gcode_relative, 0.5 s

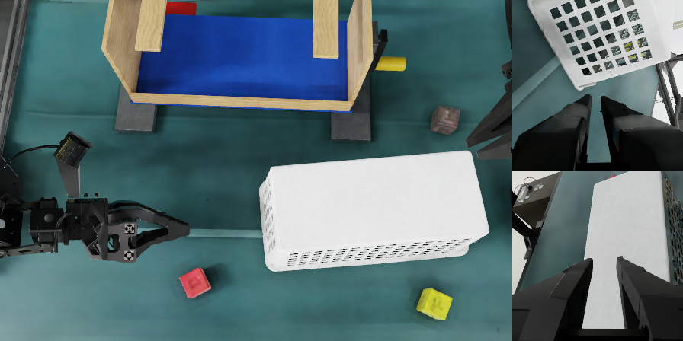R 44 -235 220, -36 87 -34, 86 17 -48, 16. L -30 111 93, 9 -94 -32, -35 -33 87, 6. Camera -130 2 690, 29 2 -96, 2 -100 -1

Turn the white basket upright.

T1 G91 G1 X-6.9 Y-41.0 Z-27.3 A-15.7 B13.1 C-2.3 S12.6
T2 G91 G1 X-1.7 Y-7.1 Z-16.7 A1.2 B5.4 C1.5 S0.0
